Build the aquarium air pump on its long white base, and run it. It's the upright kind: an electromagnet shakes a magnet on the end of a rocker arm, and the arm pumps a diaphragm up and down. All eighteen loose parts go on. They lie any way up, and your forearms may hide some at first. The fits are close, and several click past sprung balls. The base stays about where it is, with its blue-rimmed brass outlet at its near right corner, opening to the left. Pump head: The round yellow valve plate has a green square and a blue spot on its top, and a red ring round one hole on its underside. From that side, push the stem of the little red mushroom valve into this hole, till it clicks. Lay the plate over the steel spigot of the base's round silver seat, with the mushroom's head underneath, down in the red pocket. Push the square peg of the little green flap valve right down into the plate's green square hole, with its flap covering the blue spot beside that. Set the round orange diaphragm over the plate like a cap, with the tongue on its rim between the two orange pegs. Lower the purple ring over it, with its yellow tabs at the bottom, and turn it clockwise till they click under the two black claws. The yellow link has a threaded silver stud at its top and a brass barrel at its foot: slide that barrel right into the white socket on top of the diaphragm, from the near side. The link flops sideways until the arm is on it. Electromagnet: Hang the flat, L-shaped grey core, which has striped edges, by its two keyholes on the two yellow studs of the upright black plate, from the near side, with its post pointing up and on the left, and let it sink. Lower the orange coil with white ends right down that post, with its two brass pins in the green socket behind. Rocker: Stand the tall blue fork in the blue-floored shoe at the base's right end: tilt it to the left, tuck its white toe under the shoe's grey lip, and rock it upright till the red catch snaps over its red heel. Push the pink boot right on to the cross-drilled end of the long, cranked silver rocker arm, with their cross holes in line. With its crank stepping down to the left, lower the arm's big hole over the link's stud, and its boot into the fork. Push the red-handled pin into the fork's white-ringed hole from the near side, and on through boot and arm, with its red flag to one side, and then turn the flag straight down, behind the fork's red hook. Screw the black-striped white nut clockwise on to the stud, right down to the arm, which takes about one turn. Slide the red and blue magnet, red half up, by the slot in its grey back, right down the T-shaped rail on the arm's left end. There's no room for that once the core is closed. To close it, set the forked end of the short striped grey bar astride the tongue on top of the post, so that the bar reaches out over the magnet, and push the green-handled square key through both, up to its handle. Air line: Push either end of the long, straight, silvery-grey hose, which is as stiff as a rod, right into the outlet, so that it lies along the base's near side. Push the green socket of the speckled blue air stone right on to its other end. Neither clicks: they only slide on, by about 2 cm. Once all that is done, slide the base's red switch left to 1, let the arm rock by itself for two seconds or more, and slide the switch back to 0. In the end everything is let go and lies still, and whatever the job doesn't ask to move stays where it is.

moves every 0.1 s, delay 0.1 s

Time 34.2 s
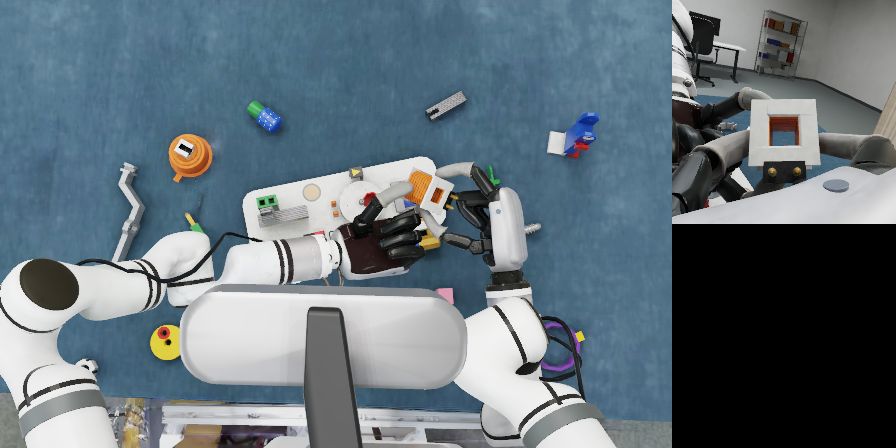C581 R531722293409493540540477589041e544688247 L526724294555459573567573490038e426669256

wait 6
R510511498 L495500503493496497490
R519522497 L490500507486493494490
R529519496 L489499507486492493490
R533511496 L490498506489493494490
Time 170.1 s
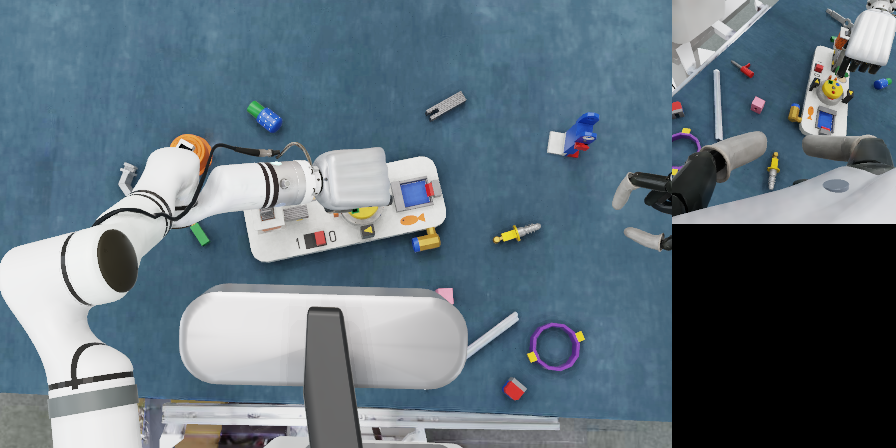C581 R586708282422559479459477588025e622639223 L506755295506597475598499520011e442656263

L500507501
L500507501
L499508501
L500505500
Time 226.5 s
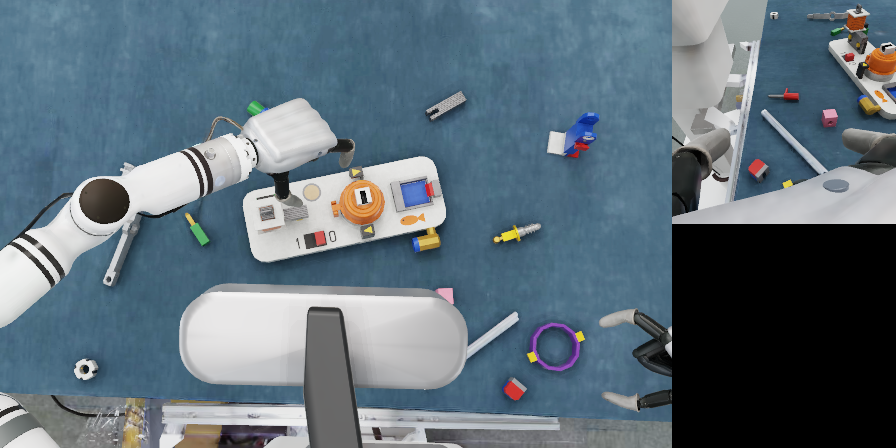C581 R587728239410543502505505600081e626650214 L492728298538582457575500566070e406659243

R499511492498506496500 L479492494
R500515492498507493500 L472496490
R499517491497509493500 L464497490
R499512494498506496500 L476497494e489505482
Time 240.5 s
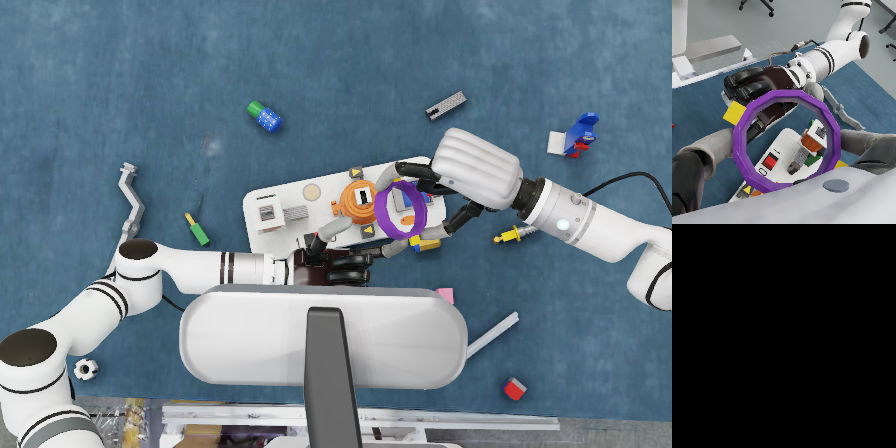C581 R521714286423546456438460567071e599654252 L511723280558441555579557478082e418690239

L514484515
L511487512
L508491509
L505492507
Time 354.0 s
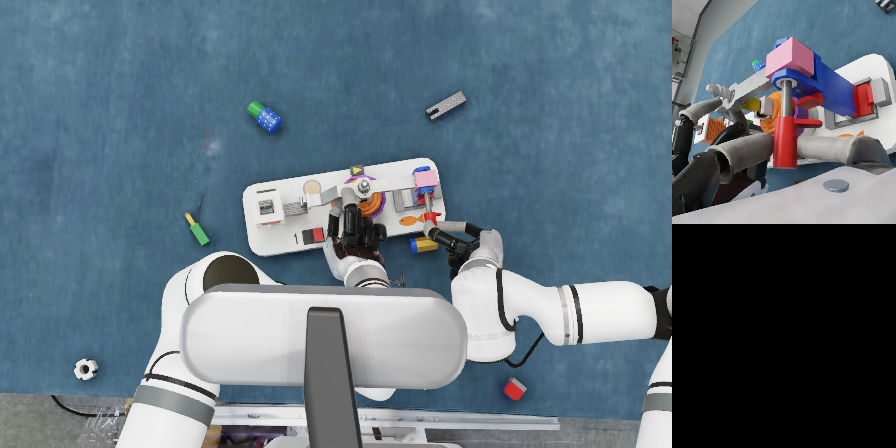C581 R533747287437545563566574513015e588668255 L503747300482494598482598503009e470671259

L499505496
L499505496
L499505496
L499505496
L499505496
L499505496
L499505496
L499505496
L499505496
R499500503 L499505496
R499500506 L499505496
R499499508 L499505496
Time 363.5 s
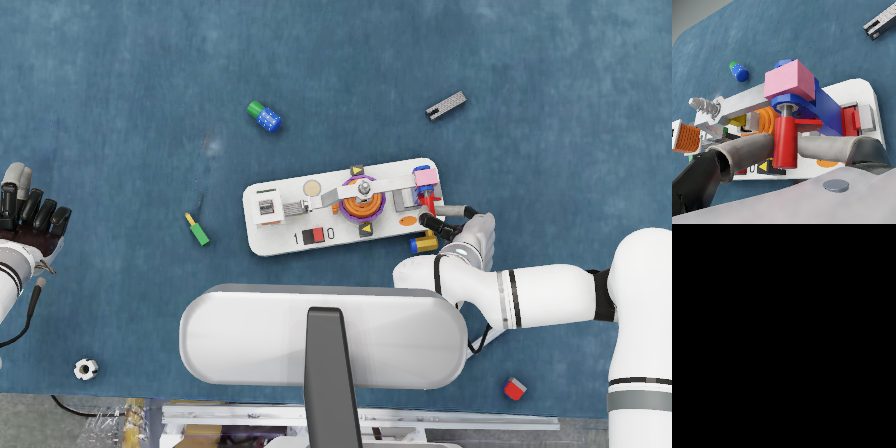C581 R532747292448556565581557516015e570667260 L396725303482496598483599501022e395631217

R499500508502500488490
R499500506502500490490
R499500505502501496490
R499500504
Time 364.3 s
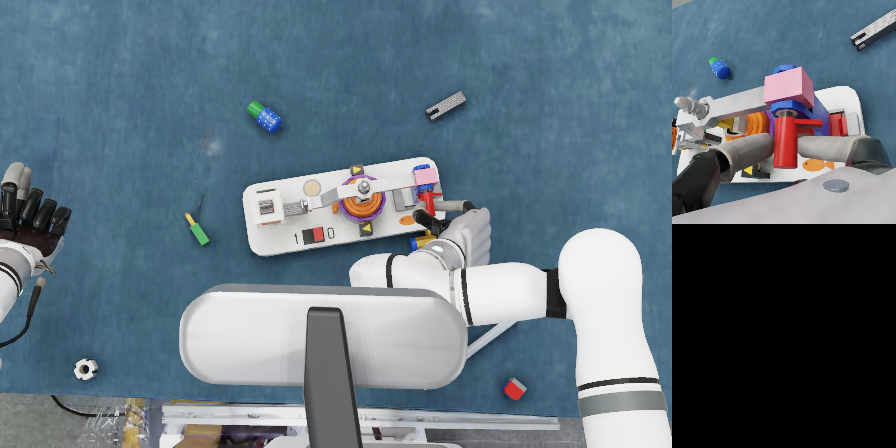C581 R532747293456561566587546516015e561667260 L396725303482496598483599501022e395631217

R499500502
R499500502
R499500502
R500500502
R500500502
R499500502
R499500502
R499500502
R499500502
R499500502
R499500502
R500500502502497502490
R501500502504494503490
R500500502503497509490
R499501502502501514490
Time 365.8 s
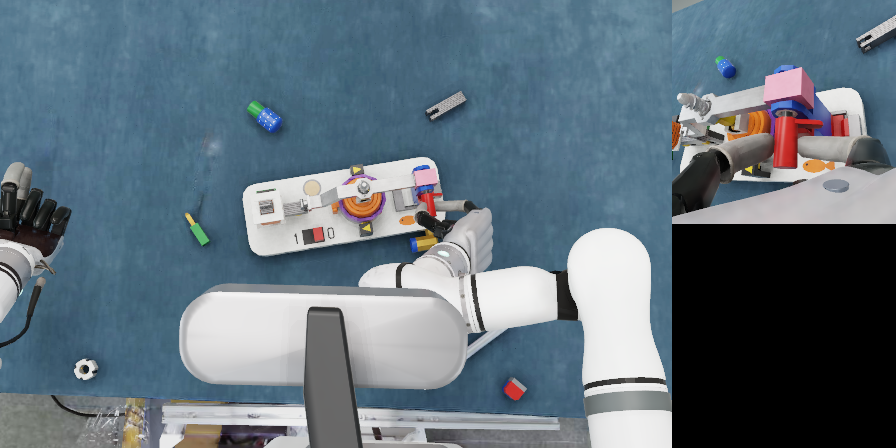C581 R533747293451557566585549520015e564668260 L396725303482496598483599501022e395631217

R498501503502504506490
R498500503501505495490
R498500501500504491490
R499500501499503491490
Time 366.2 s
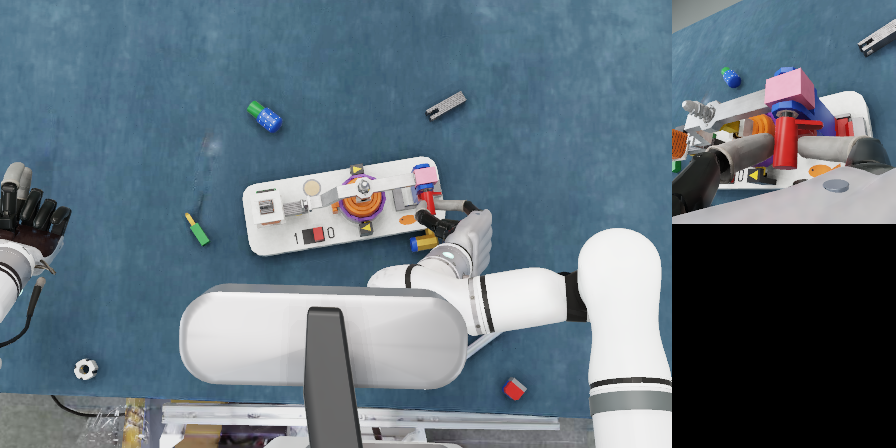C581 R532747294454556569585549517015e564668260 L396725303482496598483599501022e395631217

R499500501499502491490
R499500501499502492490
R499500501497499496490
R500500501496497501490
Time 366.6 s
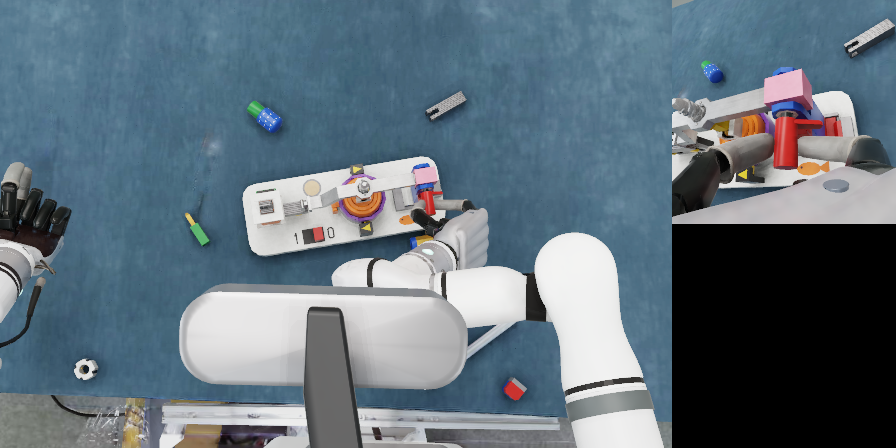C581 R532747294461563567590540515015e558668260 L396725303482496598483599501022e395631217

R500501501497497506490
R500501500498498509490
R500500500498497510490
R500500499498497510490
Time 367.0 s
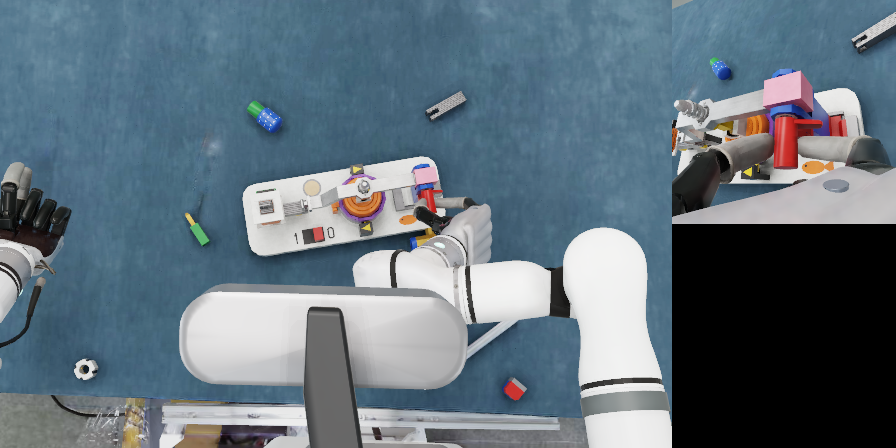C581 R532747294452560564585550517015e564667260 L396725303482496598483599501022e395631217

R500501500501497508490
R500501500504498505490
R499501500506500496490e484502500
R498501501507503487490
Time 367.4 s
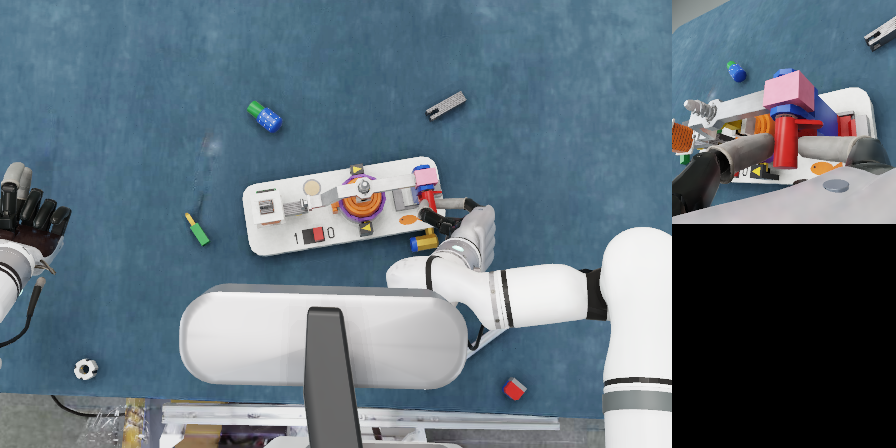C581 R533747294448555566582553521015e567667260 L396725303482496598483599501022e395631217

R497501501505504486490
R498500500502505489490
R500500500498502500490
R500500500495498510490
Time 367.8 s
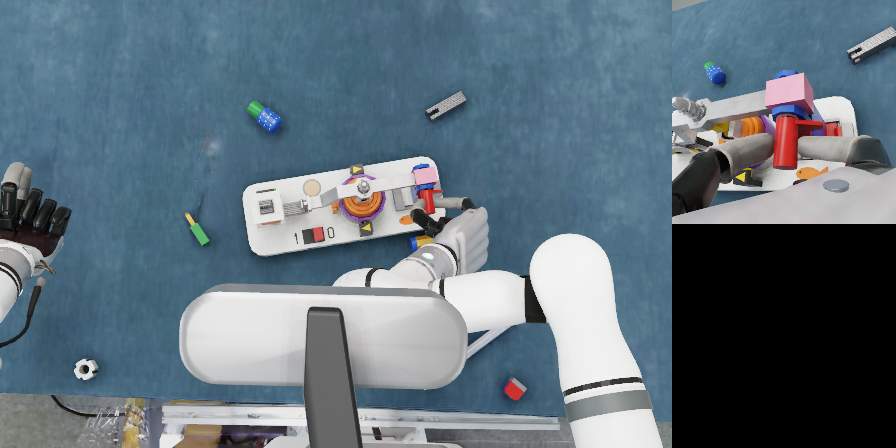C581 R532747294459559570590541518015e557668260 L396725303482496598483599501022e395631217

R501500500496498508490
R500501499498500503490
hold
hold
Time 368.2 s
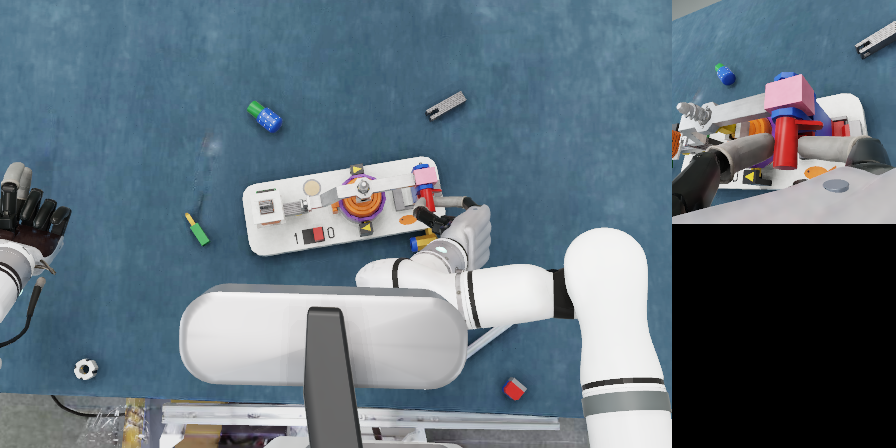C581 R532747295453557567586548518015e563667260 L396725303482496598483599501022e395631217

hold
R500501500
R500500501
hold
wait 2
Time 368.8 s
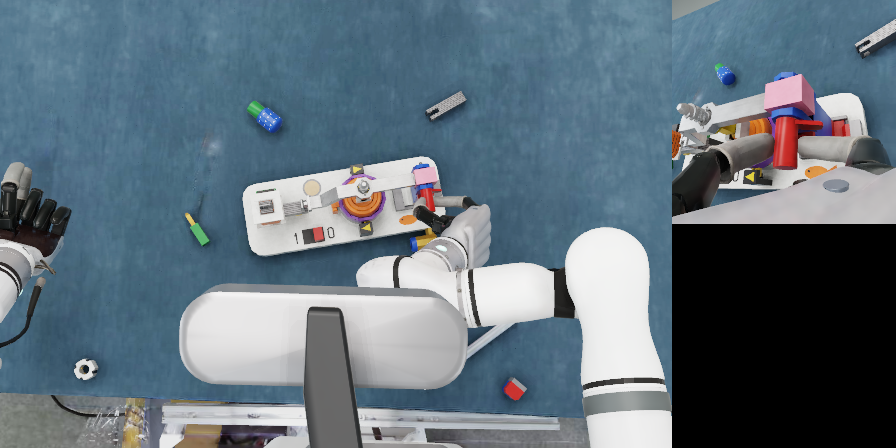C581 R532747295453558567586548518015e566667260 L396725303482496598483599501022e395631217

hold
R500501500500500508490
R500501500499500516490
R500501499498500519490
R500501499497501520490
R500501499498500516490
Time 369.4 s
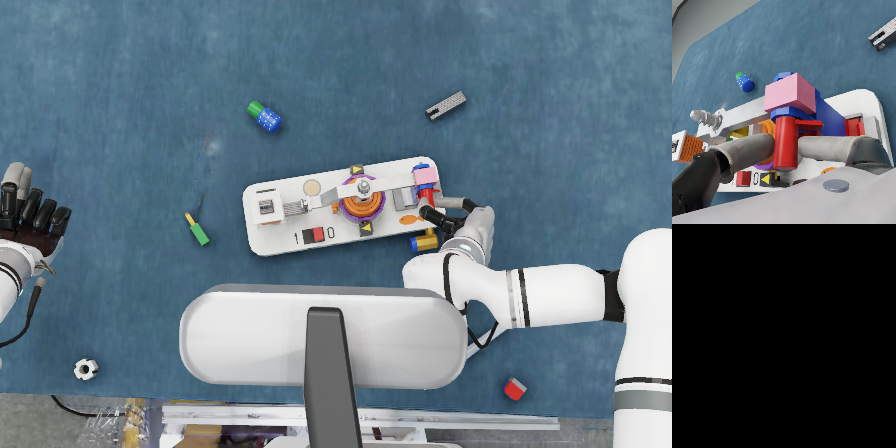C581 R532747295443548567574565517015e577667259 L396725303482496598483599501022e395631217

R500501499498500512490
R500501499498500510490
R500501499499500510490
R500501499498500512490
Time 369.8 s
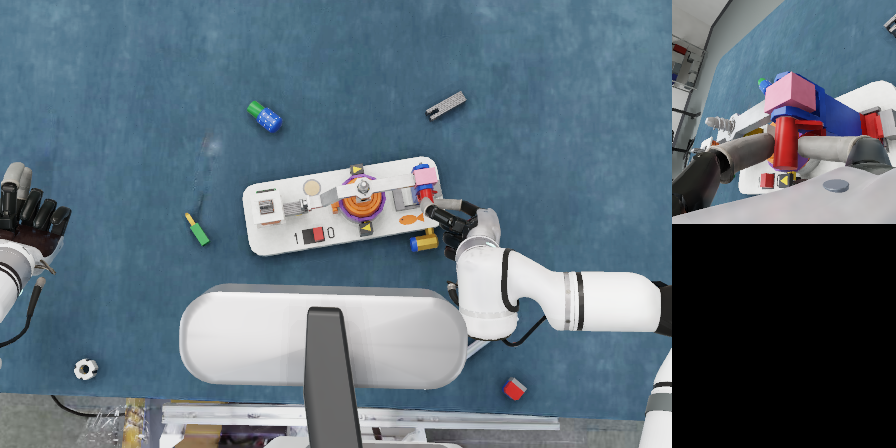C581 R532747295435538566561578515015e590667255 L396725303482496598483599501022e395631217

R500501499497500514490
R500501499497501515490
R500501499497501515490
R500501499497500515490
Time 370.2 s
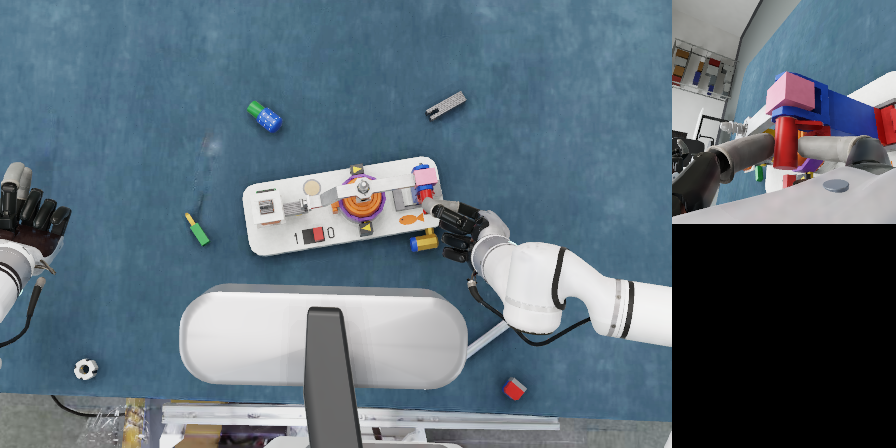C581 R532747295429527565545588513015e601668247 L396725303482496598483599501022e395631217

R500502499497500515490
R500502499497501514490
R500502499496501514490
R500502499496500514490
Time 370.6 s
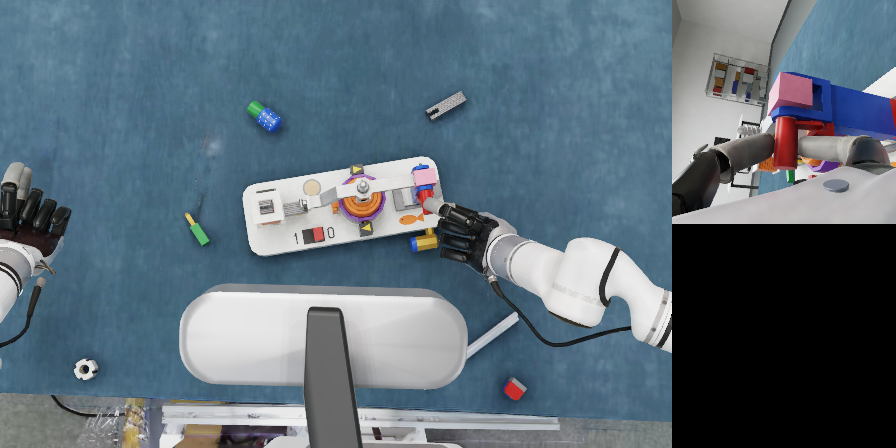C581 R532747294424514564526596511015e610670239 L396725303482496598483599501022e395631217

R500502498496501515490
R500502498497501512490
R500502498497501508490
R499502498497501507490
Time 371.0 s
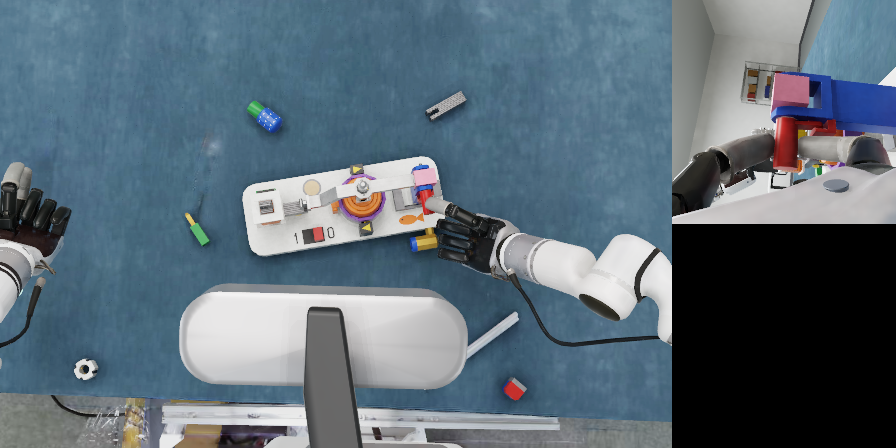C581 R532747294423502563509599508015e614672232 L396725303482496598483599501022e395631217

R499502498498500507490
R499502498498500507490
R499502498497501507490
R499502498497501507490
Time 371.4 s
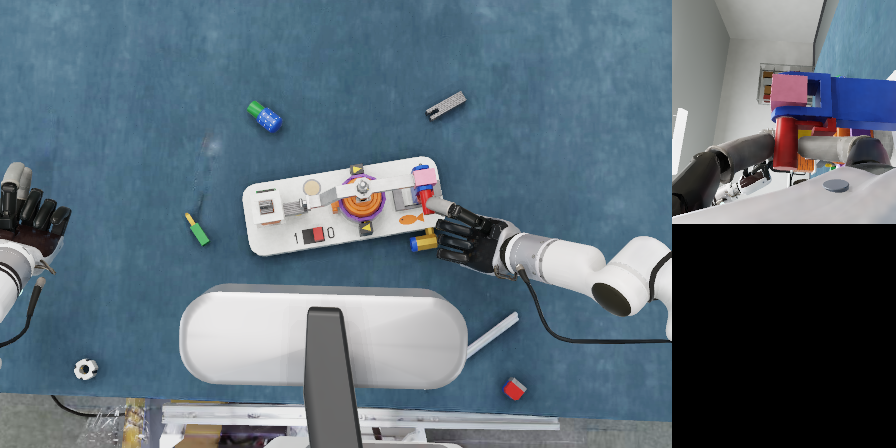C581 R532747294423495563499600507015e615674230 L396725303482496598483599501022e395631217

R499502498497501508490
R499501498498501505490
R499501498
R499502498500499496490
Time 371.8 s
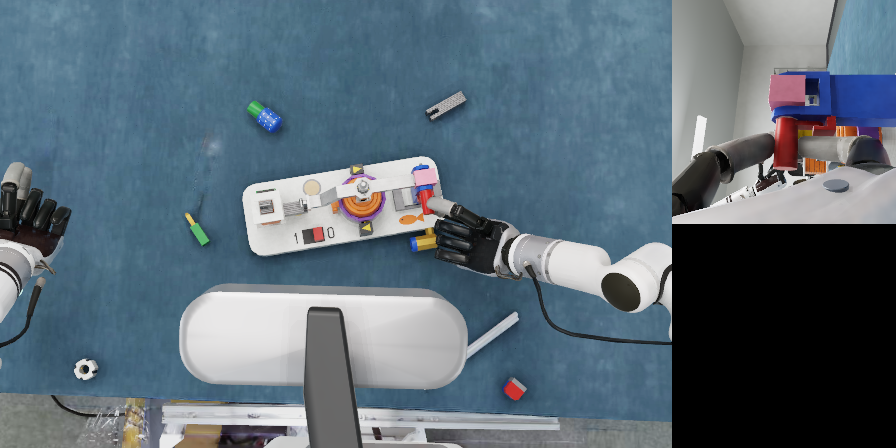C581 R532747294424490564491600505015e616676227 L396725303482496598483599501022e395631217

R499502498500499493490
R499502498501498494490
R499502497501498497490
R499502497
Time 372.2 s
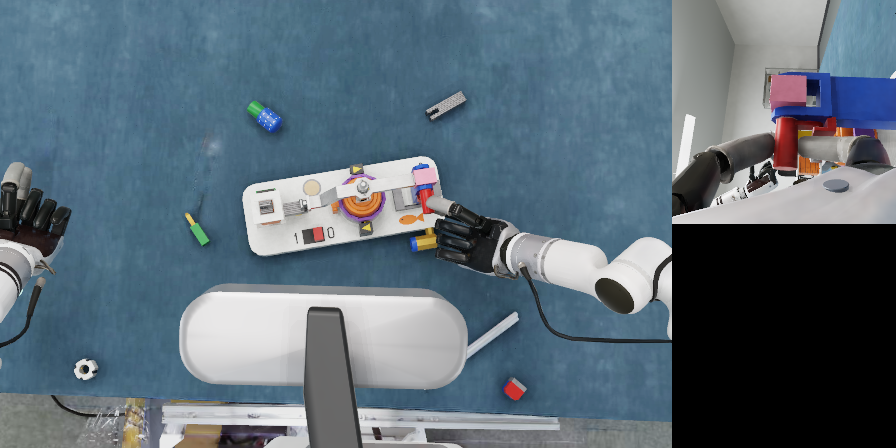C581 R532747295424494564497600506015e616674230 L396725303482496598483599501022e395631217

R499502497
R499502497
R499502497
R499502497
R499502497
R499502497
R499502497
R499502497
R500502497
R500502497
R499502498499499499515
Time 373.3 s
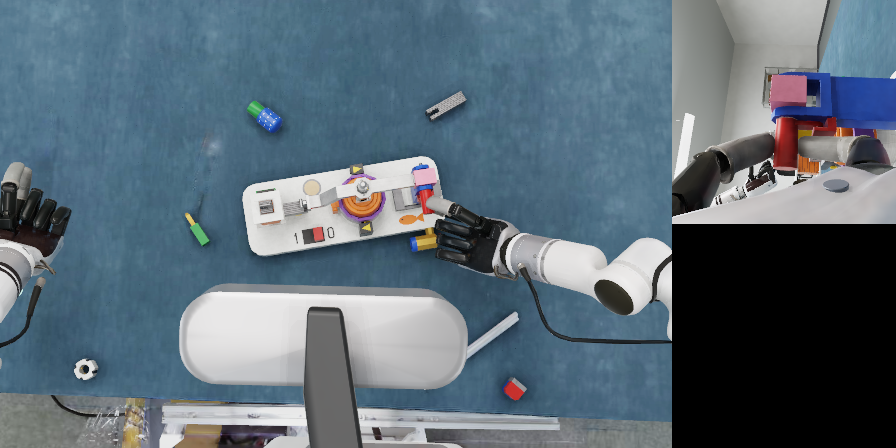C581 R532747295423494564497600506015e616674230 L396725303482496598483599501022e395631217

R499502498499500499515
R499502498499500500512
R499501498
hold
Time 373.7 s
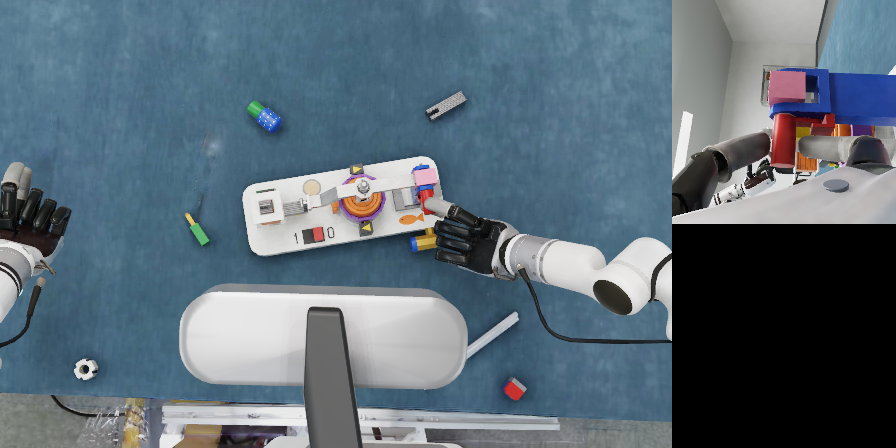C581 R532748294423495564498600505020e615674230 L396725303482496598483599501022e395631217

hold
hold
hold
hold
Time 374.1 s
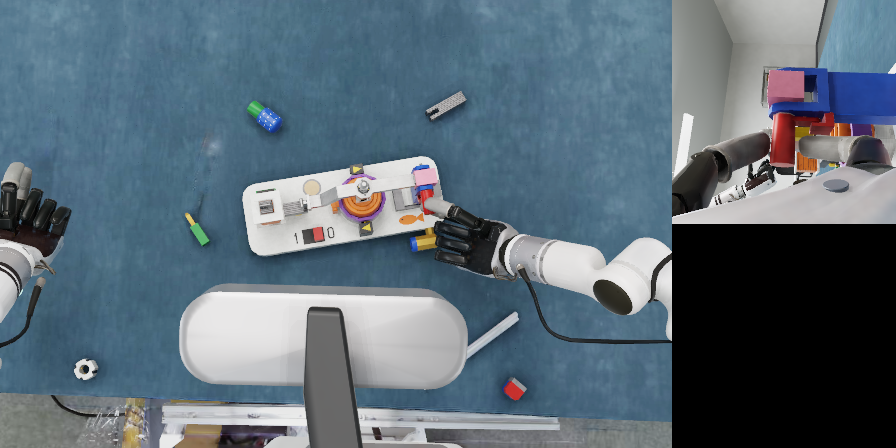C581 R532748294423495564498600505020e615674230 L396725303482496598483599501022e395631217

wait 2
R512499509 L503507487495501505525
R523499519 L506515475489502510525
R533495521 L507517472487503511515
R538490519500503500500 L506514476488503510505
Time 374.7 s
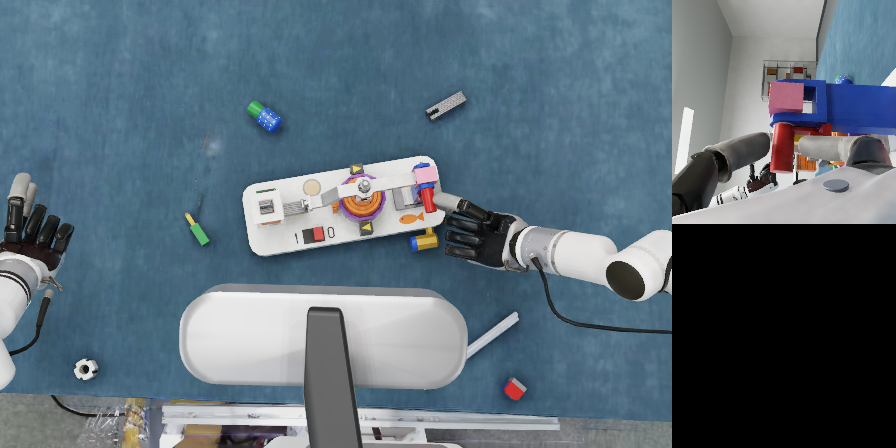C581 R537747297422495562498600505020e616674229 L397729297484503599475596492043e396631219

R532490511 L504511480490502508500
R531488506 L505512481491502508500
R533485503 L505513480490502509500
R535484503 L506513479490502508500
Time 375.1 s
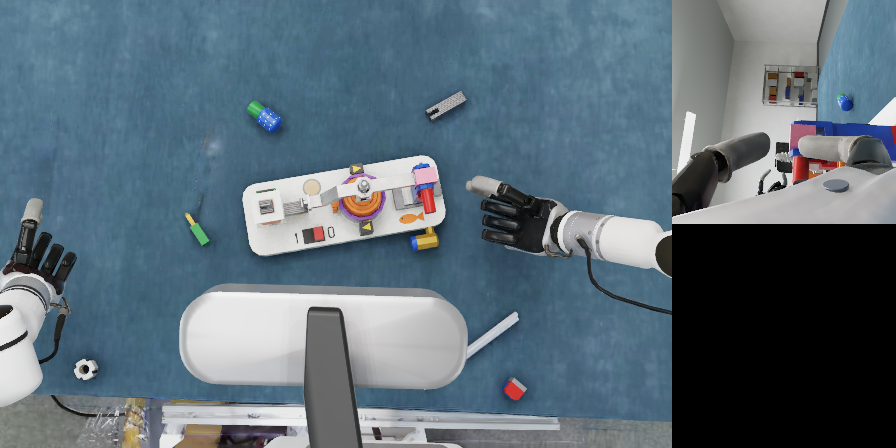C581 R550743301422495563498600506020e618672225 L399734289485515598462590481044e398630223

R534484503 L506513479490503508500
R534483503 L506513478490503508500
R533484503 L506513479490502508500
R533484503 L506513479490502509500
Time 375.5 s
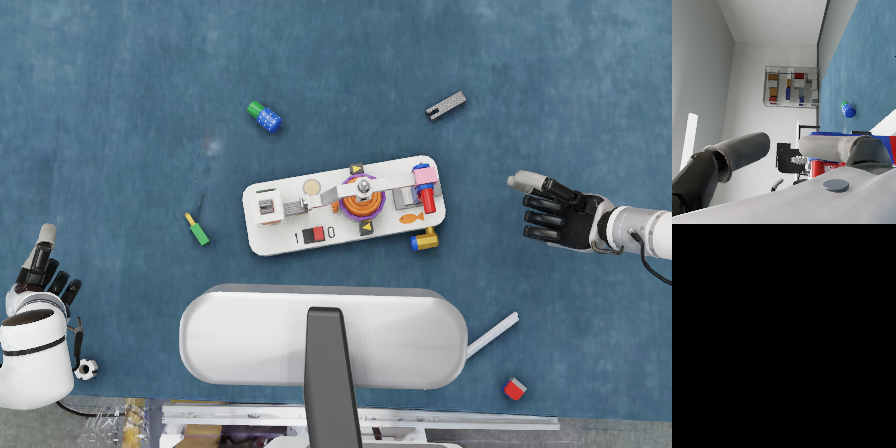C581 R563736301422495563498600506020e621669222 L400739281486526596451582471044e400633230

R534484502 L506513479490503509500
R534484502 L506512479490503508500
R533483502 L505512479490502508500
R534483503 L505513479490502509500
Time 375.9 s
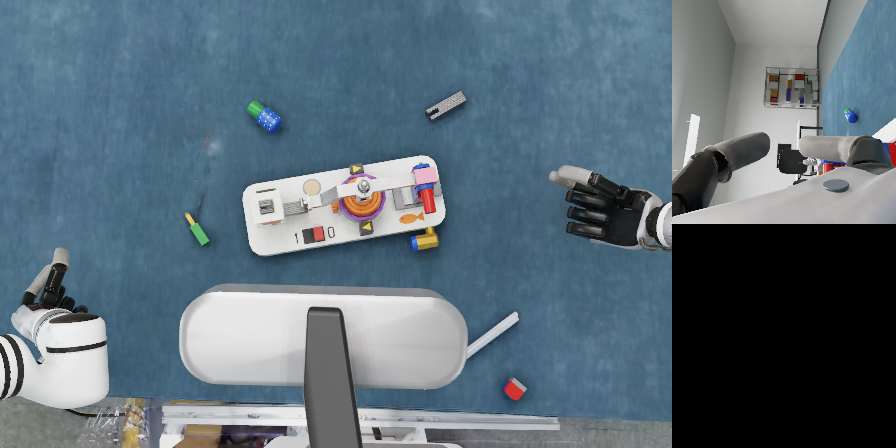C581 R576730301422495563498600506020e623666220 L402743273485536592440571462044e403639237

R533483503 L505513479490502508500
R519489503 L506514476488503510500
R506496502 L506516472486503512500
L508518470485504513500
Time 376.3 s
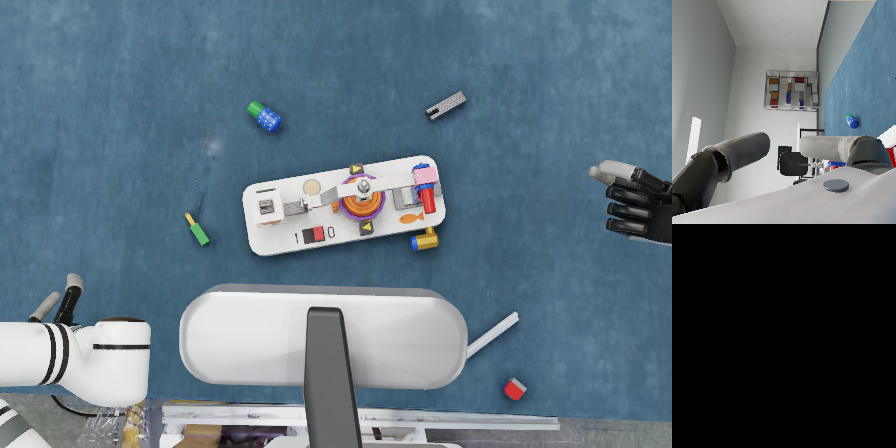C581 R586726302423495564498600505020e623663221 L404749263482548586430556455044e409649246

L507518471485504513500
L507517471486504513500
L507517471486504513500
L504511482491502507500
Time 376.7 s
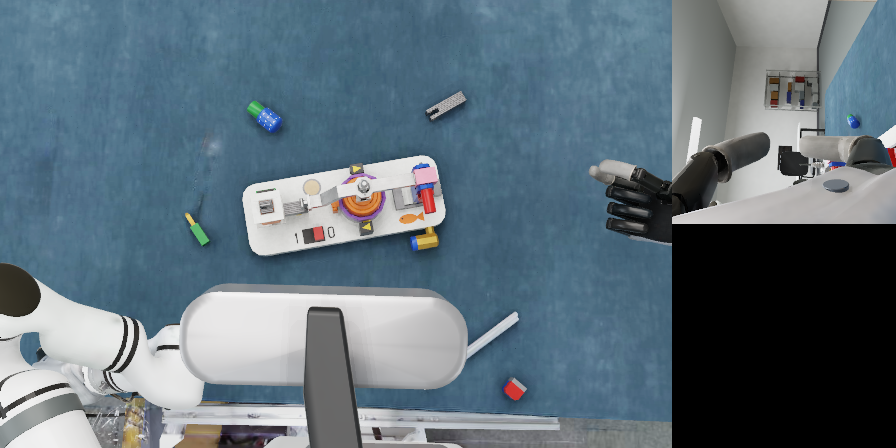C581 R586726302423495564498600505020e623663221 L407756251476560576420532449044e421664254

L504509485492502506500
L503509483491502508500
L505511481491503508500
L502506490495502505500
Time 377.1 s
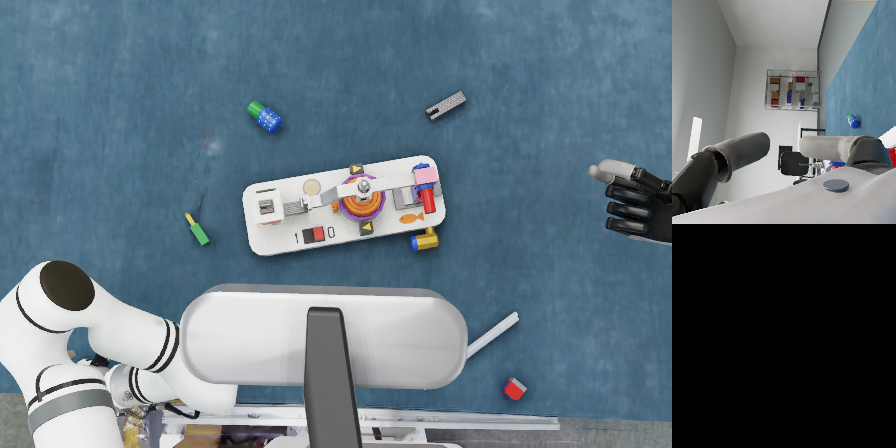C581 R586725302423495564498600505020e623663221 L408761244471566569416517449044e429673255

L502505491496501504500
L501504491496501505500
L502505490495502504500
L502504493496502503500
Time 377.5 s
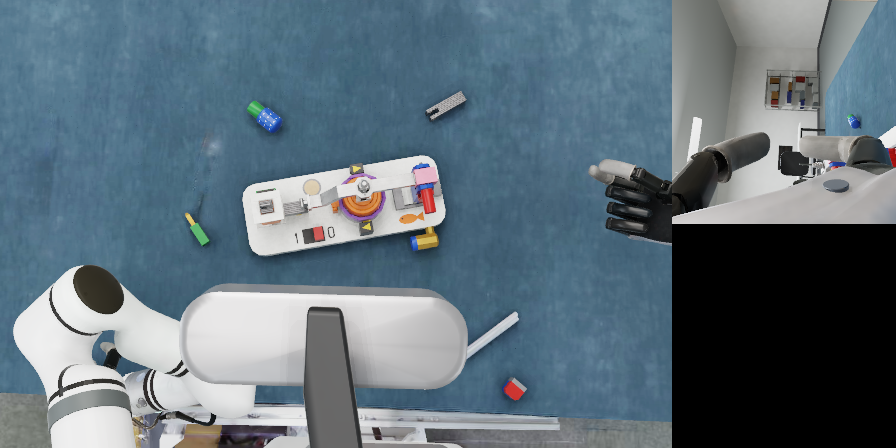C581 R586725302423495563498600505020e623663221 L409763240468568566414509449044e434679255

L502504494497501503500
L501504494497501503500
L501503494496501503500
L501503494497501503500
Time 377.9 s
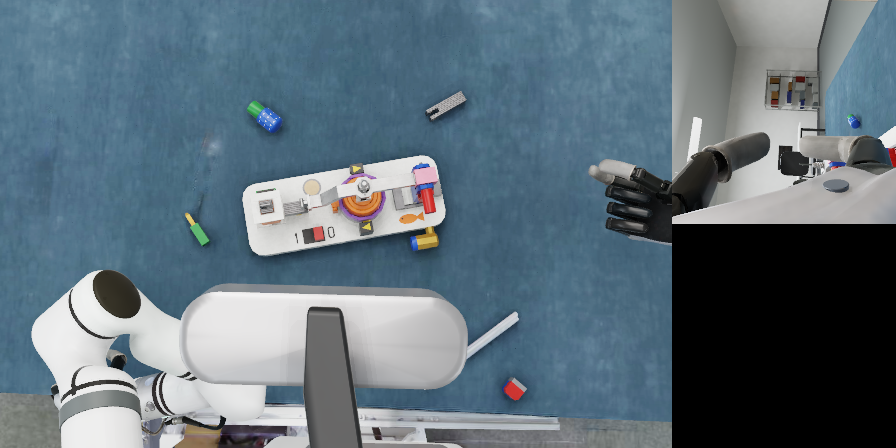C581 R586725302423495563498600505020e623663221 L410765237466570563413503450044e437683254

L501501497
L500500499
hold
hold
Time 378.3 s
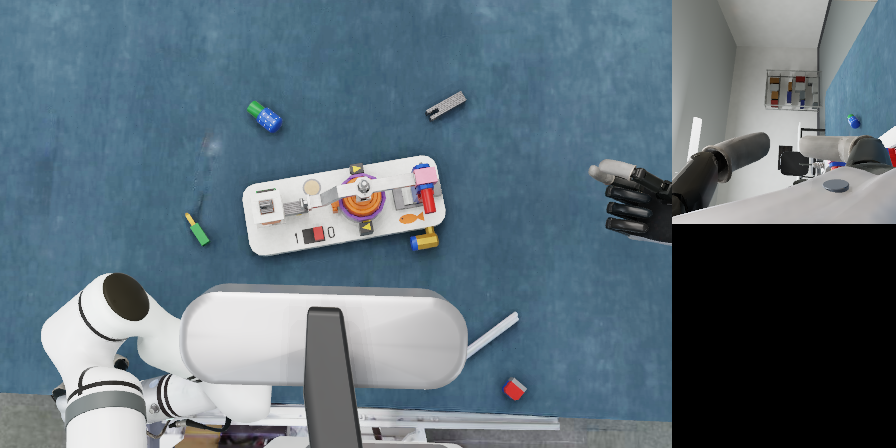C581 R586725302423495563498600505020e623663221 L410765236465571562413501451044e438685253

hold
L492507495
L486513492499500500500
L485515490
L491510494
L495510498
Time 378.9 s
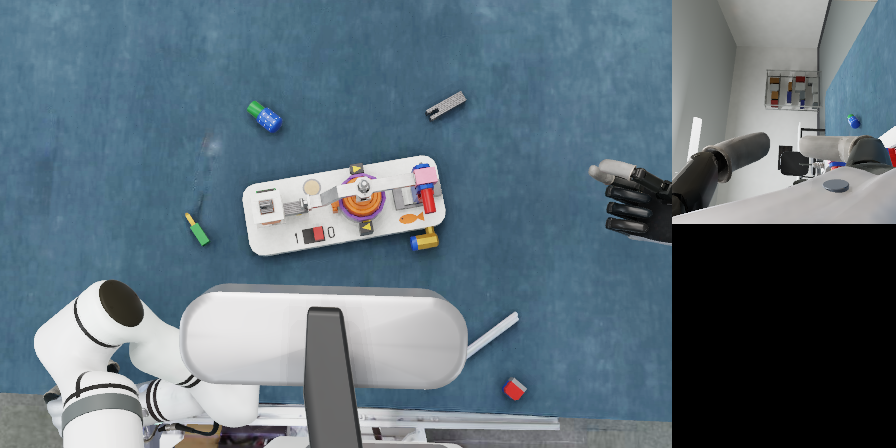C581 R586725302423495563498600505020e623663221 L405770234465571561413500451044e436687252

L497511501
L498510502
L499509501
L499508501
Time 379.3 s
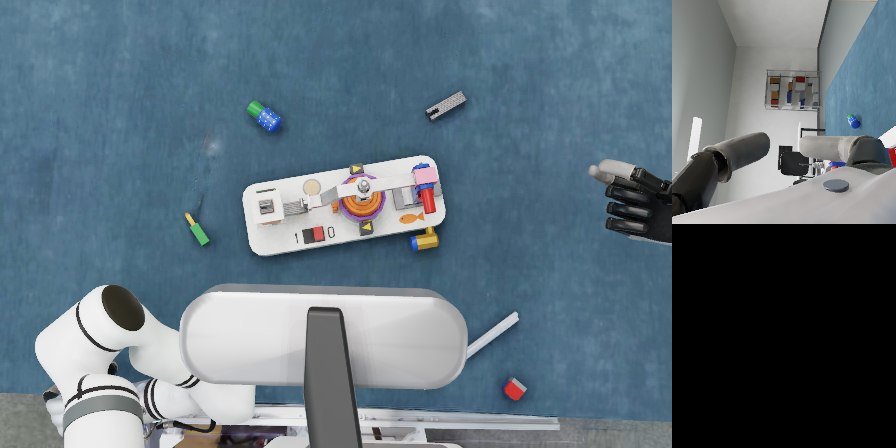C581 R586725302423495563498600505020e623663221 L404773235465571561413500451044e436688251

L499507501
L499507502
L499507502
L500505500
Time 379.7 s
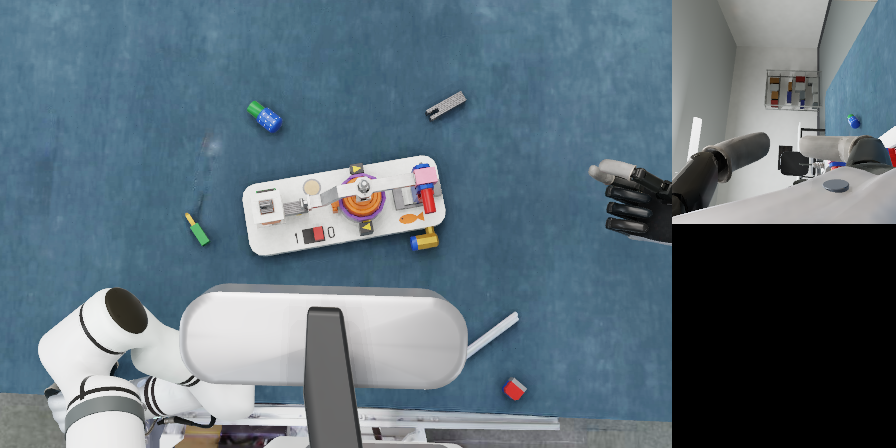C581 R586725302423495563498600505020e623663221 L403775236465571561413500451044e437689250

L500503499
hold
hold
hold
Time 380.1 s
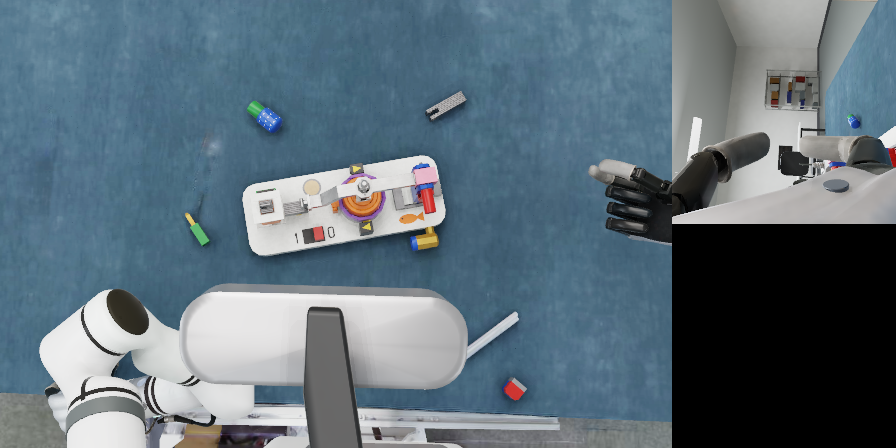C581 R586725302423495563498600505020e623663221 L403776236465571561413500451044e437690250

L501501499499500500460
L501500499499500500460
L500500500500500500476
L500500500500500500476
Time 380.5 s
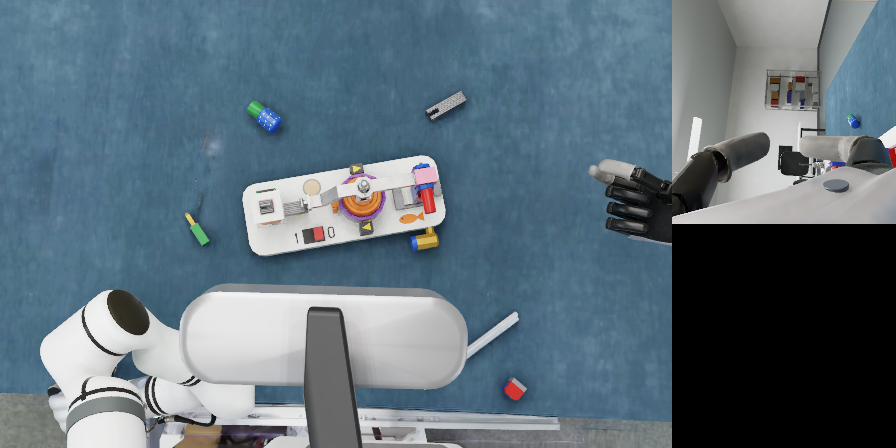C581 R586725302423495563498600505020e623663221 L403777236465571561413500451029e437690250

L500500500500500500476
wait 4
L500484500
L500469500
L500455502
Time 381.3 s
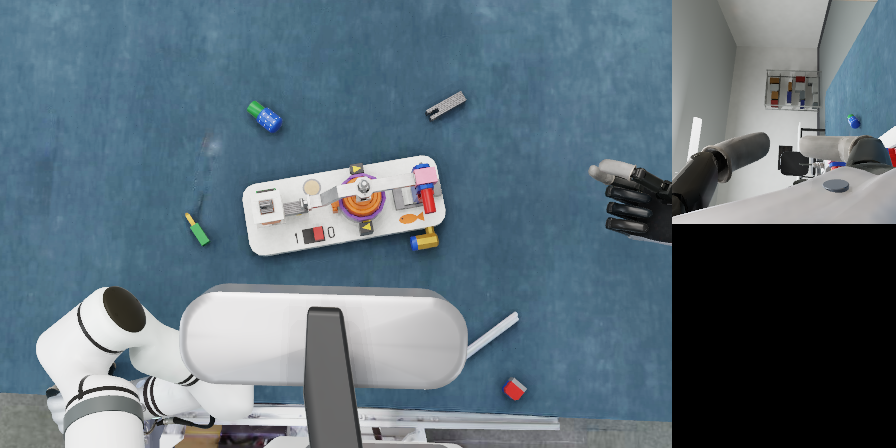C581 R586725302423495563498600505020e623663221 L403771235465571561413500450029e435686252

L501450502
L500447502
L500447501
L500468501
